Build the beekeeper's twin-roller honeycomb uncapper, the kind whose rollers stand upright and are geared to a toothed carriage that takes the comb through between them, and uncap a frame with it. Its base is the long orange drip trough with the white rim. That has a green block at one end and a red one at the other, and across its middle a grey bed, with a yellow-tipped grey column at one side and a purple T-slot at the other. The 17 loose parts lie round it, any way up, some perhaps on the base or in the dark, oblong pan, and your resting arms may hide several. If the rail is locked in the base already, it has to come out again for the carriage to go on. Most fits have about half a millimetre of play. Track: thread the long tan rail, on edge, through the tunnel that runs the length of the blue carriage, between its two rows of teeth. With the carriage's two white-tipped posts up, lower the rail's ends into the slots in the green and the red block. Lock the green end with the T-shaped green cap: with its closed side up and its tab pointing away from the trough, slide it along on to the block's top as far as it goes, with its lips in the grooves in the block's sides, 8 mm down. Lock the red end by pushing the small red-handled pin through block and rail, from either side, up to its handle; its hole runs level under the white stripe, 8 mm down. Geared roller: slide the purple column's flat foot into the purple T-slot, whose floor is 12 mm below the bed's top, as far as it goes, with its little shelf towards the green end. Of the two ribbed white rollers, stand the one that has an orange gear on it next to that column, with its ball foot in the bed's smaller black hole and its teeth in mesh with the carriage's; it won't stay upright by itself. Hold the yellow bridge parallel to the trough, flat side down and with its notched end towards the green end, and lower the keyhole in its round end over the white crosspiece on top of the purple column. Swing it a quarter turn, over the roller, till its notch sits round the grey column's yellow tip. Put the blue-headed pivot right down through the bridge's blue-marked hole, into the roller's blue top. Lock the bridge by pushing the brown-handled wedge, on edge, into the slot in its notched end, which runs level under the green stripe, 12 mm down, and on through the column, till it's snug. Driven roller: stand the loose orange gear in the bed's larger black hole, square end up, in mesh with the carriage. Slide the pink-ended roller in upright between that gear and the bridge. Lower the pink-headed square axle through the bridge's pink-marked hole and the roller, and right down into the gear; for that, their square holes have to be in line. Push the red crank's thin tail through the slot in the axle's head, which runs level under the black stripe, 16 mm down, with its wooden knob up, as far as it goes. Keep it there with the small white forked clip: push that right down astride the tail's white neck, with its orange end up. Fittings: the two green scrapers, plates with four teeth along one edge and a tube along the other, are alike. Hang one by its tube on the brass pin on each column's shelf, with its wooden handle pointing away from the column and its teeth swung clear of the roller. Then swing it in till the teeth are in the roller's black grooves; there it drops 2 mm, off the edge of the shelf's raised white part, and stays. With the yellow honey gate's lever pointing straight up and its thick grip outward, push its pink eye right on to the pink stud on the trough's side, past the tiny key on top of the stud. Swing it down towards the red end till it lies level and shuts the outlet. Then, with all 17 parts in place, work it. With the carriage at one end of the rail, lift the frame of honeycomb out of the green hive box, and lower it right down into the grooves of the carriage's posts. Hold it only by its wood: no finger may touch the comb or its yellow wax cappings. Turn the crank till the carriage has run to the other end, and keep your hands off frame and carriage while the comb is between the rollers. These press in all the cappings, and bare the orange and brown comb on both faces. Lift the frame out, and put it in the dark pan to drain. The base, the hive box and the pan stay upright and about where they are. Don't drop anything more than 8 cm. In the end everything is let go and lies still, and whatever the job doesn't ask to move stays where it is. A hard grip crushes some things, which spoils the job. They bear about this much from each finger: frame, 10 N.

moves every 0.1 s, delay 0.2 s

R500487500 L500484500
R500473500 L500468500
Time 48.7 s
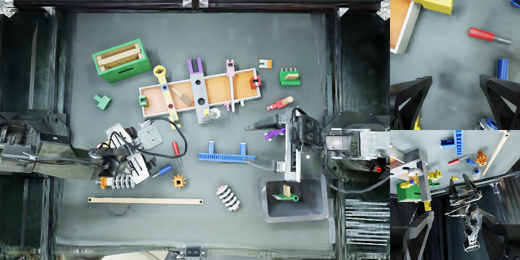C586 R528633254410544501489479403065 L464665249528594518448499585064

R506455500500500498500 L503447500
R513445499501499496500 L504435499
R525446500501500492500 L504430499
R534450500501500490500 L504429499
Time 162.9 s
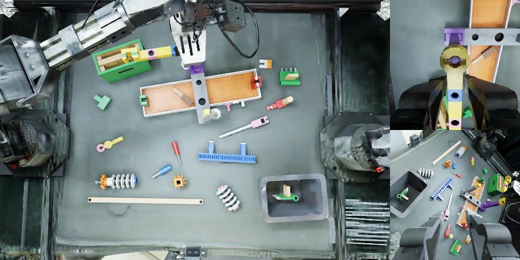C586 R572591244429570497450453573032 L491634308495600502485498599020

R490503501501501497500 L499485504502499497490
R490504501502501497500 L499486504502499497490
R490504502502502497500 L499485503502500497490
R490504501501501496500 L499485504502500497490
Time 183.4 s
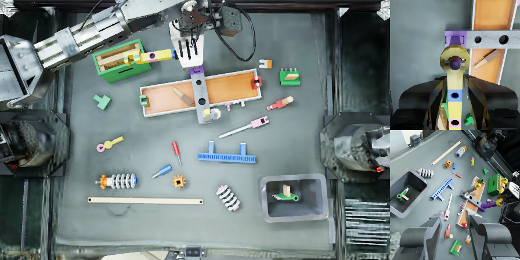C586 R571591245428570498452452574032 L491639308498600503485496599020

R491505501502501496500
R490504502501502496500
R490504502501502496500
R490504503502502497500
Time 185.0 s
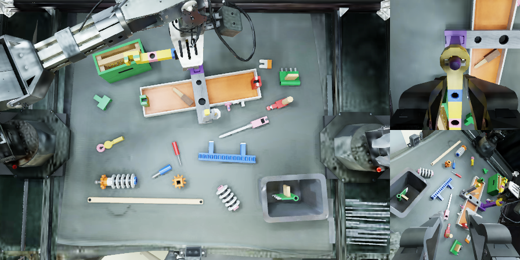C586 R571591245429570498451453573032 L491639308498600503485496599020

R490504502501502496500
R490504501501501497500
R490504502501502497500
R490504503502502497500
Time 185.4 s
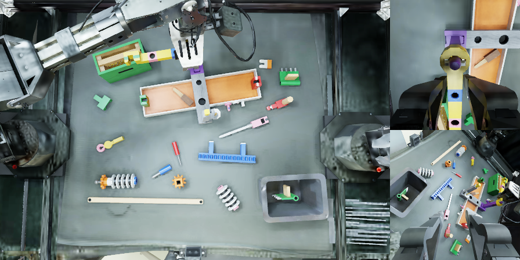C586 R572591244429570497451453573032 L491639308498600503485496599020

R490504502502501496500
R490505502502501496500
R491505501501502496500
R490504502501502496500
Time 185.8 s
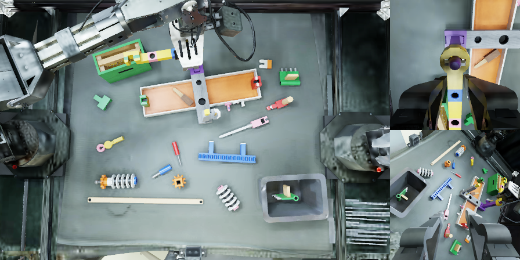C586 R571591245429570498451452573032 L491639308498600503485496599020

R490504501502501496500
R490504502502501496500
R490504502502501496500
R490504502501502496500
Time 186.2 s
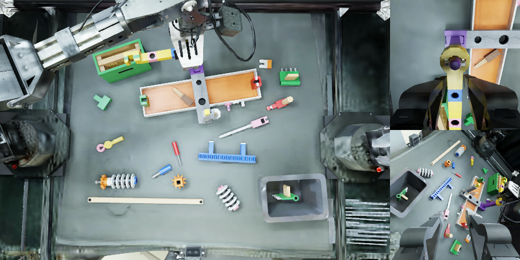C586 R571591245429570498451453573032 L491639308498600503485496599020

R490504502501502497500
R490504502502502497500
R490504502502502497500
R490504501502501496500
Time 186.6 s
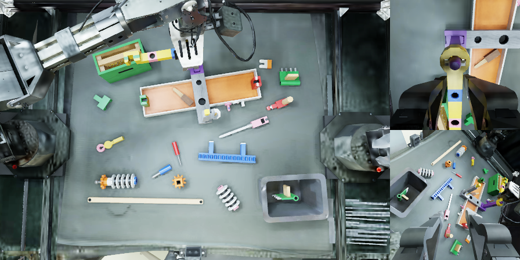C586 R571591245428570498452452574032 L491639308498600503485496599020

R491505501502501496500
R491505502502502496500
R491505502501502496500
R491505501501501496500
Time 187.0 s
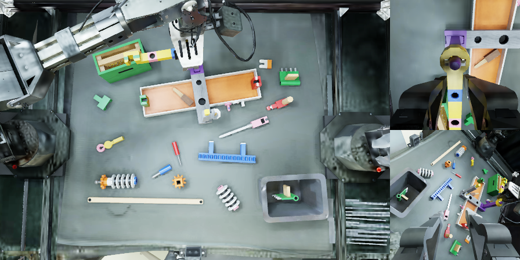C586 R571591245429570498451452573032 L491639308498600503485496599020

R490504502502502496500
R490504503501502497500
R490504501501501497500
R490504502501502497500
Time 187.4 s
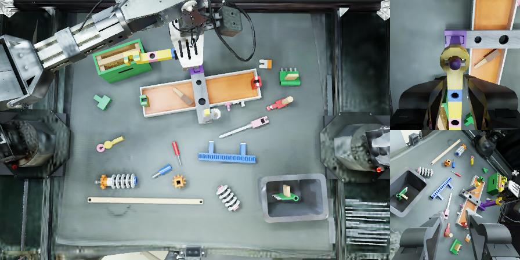C586 R572591244429570497451453573032 L491639308498600503485496599020

R490504502502502496500
R490505502502501496500
R490504501502501496500
R490504502502502496500 L500500500500500500515
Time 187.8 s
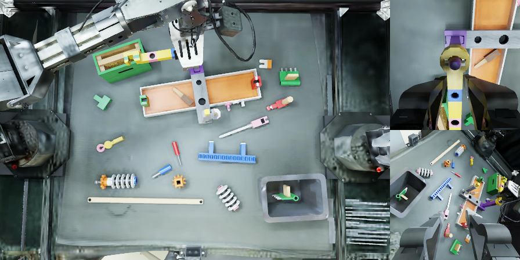C586 R571591244429570497451453573032 L491639308498600503485496599020

R490504502502502496500 L500500500500500500515
R490504501502501496500 L500501500500500500512
R490504501502501497500
R490504501501502497500
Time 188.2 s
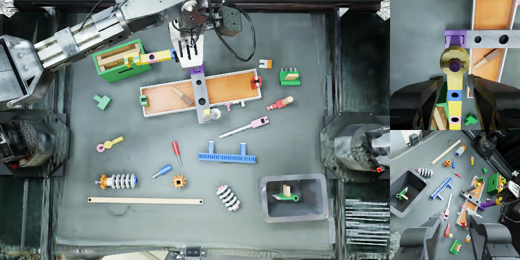C586 R572591245429570498451452573032 L491639308498600503485496599033

R490504501501502497500
R490504502501502496500
R490504502502501496500 L500483500
R490504503502502497500 L500466500
R490504502501502497500 L501462497500494501500
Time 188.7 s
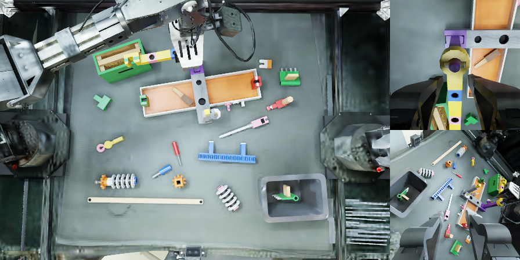C586 R572591245429570498451453573032 L491638308497600503485496599033

R490504501501501497500 L501468495501488501500
R490504501501501496500 L501484492501483502500
R490504502502502496500 L503495490502481502500
R490504503502502497500 L504502488502480502500
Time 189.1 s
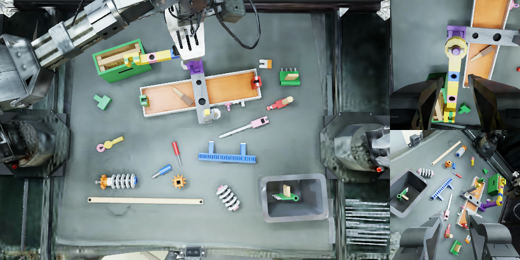C586 R572591244429570497451453573032 L490626307496600503472496596033

R490504501502501497500 L504505489502480502500
R490504502502501496500 L504506489502480502500
R491505501501501496500 L502508489502479503500
R491505502501502496500 L503510488502479503500
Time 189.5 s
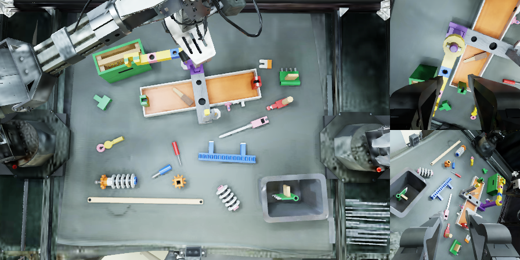C586 R571591245428570498451452573032 L491626304494600504447493585033

R490504503501503497500 L502511489502480503500
R490504502502502497500 L502511489502480503500
R490504501502501497500 L502511490503479502500
R490504500502500496500 L503512490503479502500
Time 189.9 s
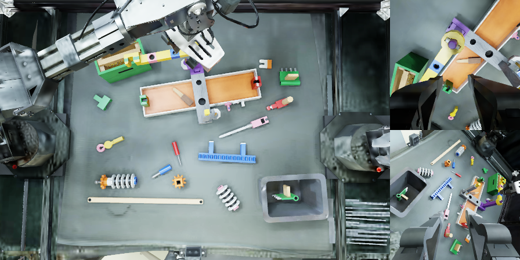C586 R571591245428570499452453574032 L492628301490599505427490567033

R491505501502501496500 L503512490503480502500
R491505502501502496500 L502510490504480502500
R491505503502502496500 L501511490504480502500
R490504503502502496500 L502511490504480502500
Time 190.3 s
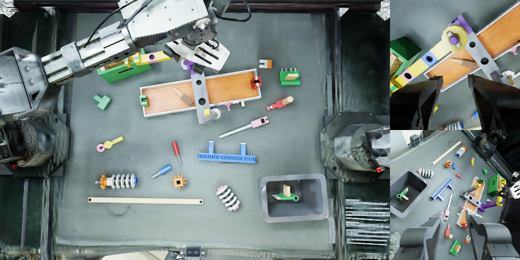C586 R571591244429570497451453573032 L493632298487599505411486544033

R490504502501502496500 L502511491504479501500
R490504502501502497500 L502510491504479501500
R490504502502502497500 L501511491504479501500
R490504502502501497500 L501510491505480501500
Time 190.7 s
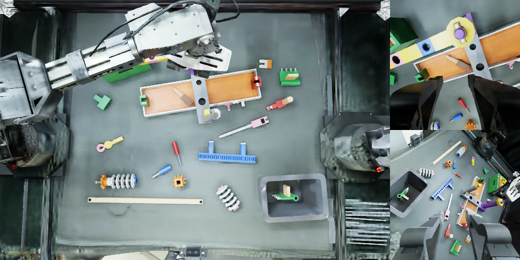C586 R572591245429570498451453574032 L494635295485599506403484517033

R491505501502501496500 L501511491505480501500
R491505502502501496500 L501510491505480501500
R491505502502502496500 L501510492505480500500
R491505502501502496500 L500510492505480500500
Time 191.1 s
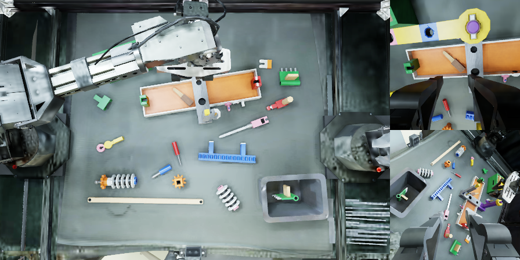C586 R571591245429570498451452573032 L495639293483598507402484490033

R490504501501501496500 L500510492505480500500
R490504501502501496500 L500509492506480500500
R490504503502502497500 L500509493506480500500
R490504502501502497500 L499510492506480499500
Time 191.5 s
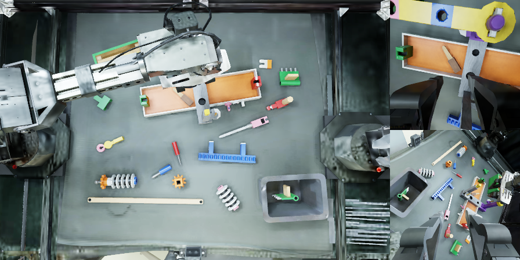C586 R572591245429570498451453573032 L495643291482598508408486463033

R490504501501502497500 L499510492506480499500
R490504501501502496500 L499509493506480499500
R490504501502501496500 L498508493506480499500
R490504501502501496500 L498509493506480498500
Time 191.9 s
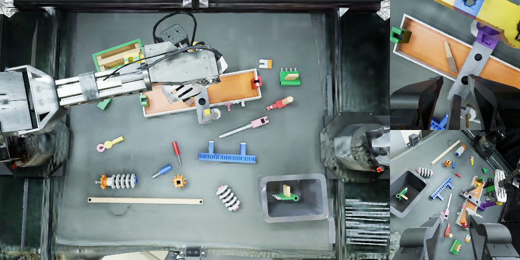C586 R571591245428570498452453574032 L495647289481598509421490439033

R490504501501501496500 L498510494507480498500
R490504501501502496500 L497510494507480498500
R490504503501502497500 L497511495507481498500
R490504502502502497500 L497511496505486498500
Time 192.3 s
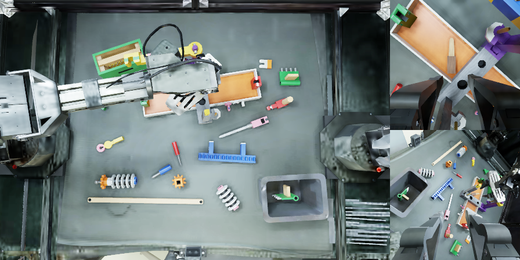C586 R572591245429570498451453573032 L494652287480597511441497419033

R490504503502502497500 L497510498503491498500
R490504501502501497500 L497508499503495499500
R490505501501501496500 L498505500502496499500
R491505501501501496500 L498504499502497499500
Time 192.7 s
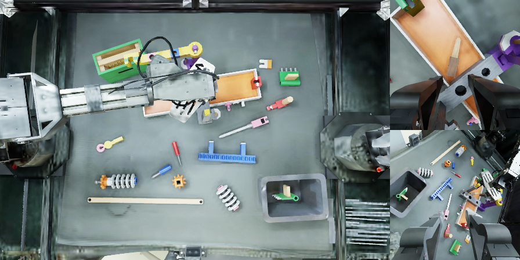C586 R571591245428570498452452573032 L493657286480597513453502412033

R491505503501502496500 L498504499
R490504503501502496500 L498504499
R490504502501502497500 L498503500
R490504502502502497500 L498503500
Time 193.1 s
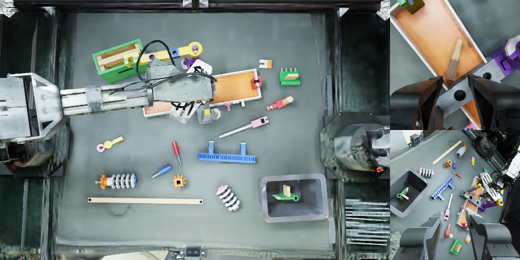C586 R572591245429570498451453573032 L493659287481597513456503410033

R490504502502501497500
R490504500502500496500 L498499500
R491505503501502496500 L498498500
R490504503501503496500 L499498500
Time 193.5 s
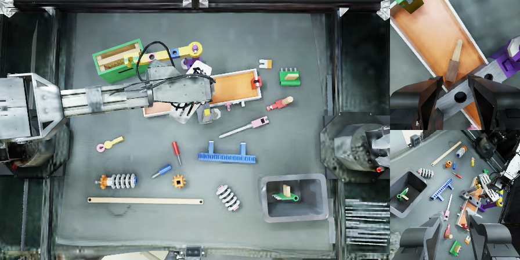C586 R571591244428570497451452573032 L493661287481597513455504411033

R490504503501503496500 L499498500
R490504502502501497500 L499498500
R490504501502501497500 L499498500
R490504502502501496500 L499498500
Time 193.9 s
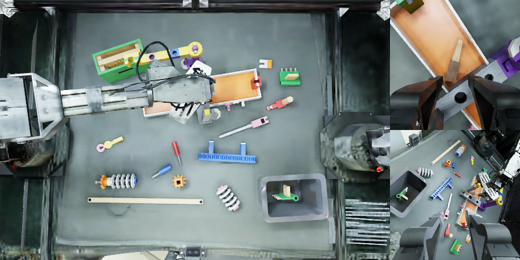C586 R571591245429570498451452573032 L493661287481597513455504411033

R490505501501501496500 L499498500
R491505502501502496500 L499498500
R490504502501502496500 L499498500
R490504502502501497500 L499498500
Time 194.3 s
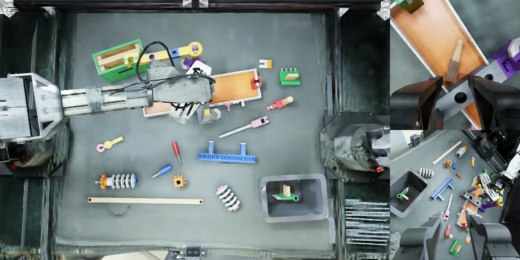C586 R572591245429570498451453574032 L493661287481597513455504411033

R490504502502501497500 L499498499
R490504502502501497500
R490504501502501496500
R490504501502501496500
R490504501501501496500
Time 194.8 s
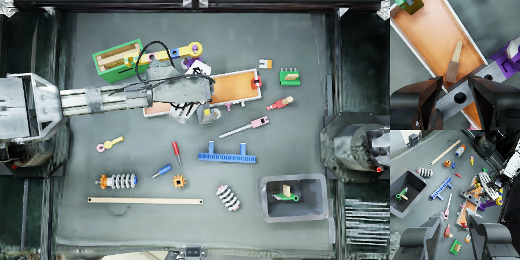C586 R571591245428570498452452573032 L492660287481597514456504411033

R490504501501501497500
R490504503501502497500
R490504503502502497500
R490504503502502496500
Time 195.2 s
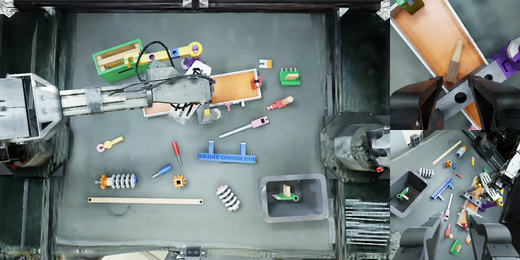C586 R571591244429570497451453573032 L492660287481597514455504411033

R491505501502501496500
R491505501501501496500
R490504501501501496500
R490504502501502496500
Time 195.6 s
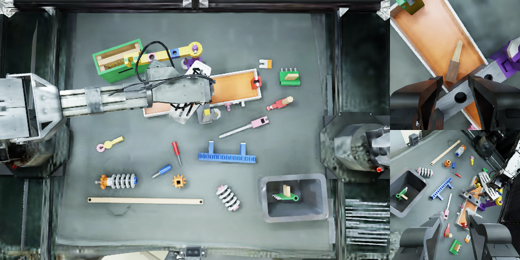C586 R572591244429570497451453573032 L492660287481597514456504411033

R490504503502502497500
R490504503502502497500
R490504501501501497500
R490504501501501497500
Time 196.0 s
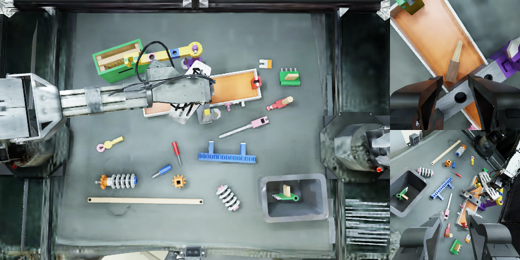C586 R571591245429570498451452573032 L492660287481597514456504411033

R490504502501502496500
R490504503502502496500
R490504502502502496500
R490504502502502496500
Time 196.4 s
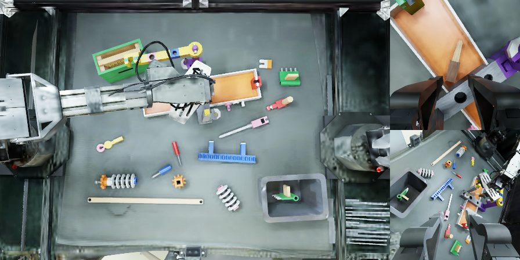C586 R571591245429570498451453573032 L492660287481597514456504411033

R490504501502501496500
R490504502502501497500
R490504502502502497500
R490504502501502497500
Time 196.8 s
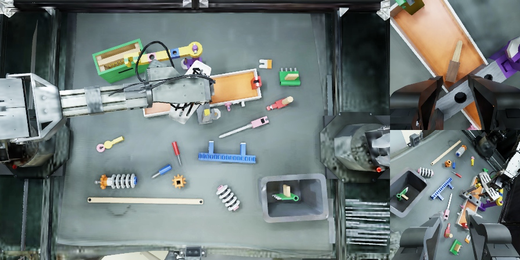C586 R572591244429570497451453573032 L492660287481597514456504411033

R490504501501501496500
R491505502502502496500
R490504503501502497500
R490504501502501497500
